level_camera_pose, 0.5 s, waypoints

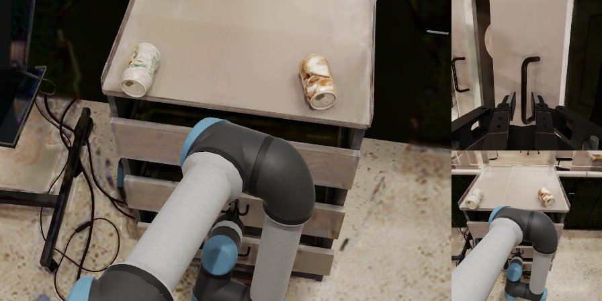R 22 1386 831, 13 64 76, 11 -77 63, 22. Camera 1764, 0 80 60, 100 0 0
R506846458513564576511423563022

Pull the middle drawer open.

R505846454512567573512426566014
